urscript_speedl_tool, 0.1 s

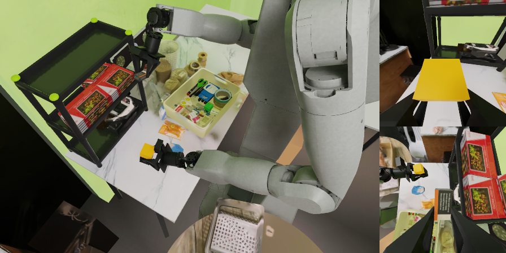R -177 667 724, -32 83 -46, -86 -5 51, 31. L -175 904 490, -93 25 28, 29 0 96, 50. Camera 1022, 0 82 58, 100 0 0

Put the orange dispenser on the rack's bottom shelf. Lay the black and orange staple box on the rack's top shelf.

speedl(in_tool([0.086, 0.033, -0.020, -0.05, 0.02, -0.08]), a=5) # right
rq_move(195) # right
speedl(in_tool([0.006, -0.008, 0.041, 0.01, 0.04, 0.00]), a=5) # left
rq_move(143) # left
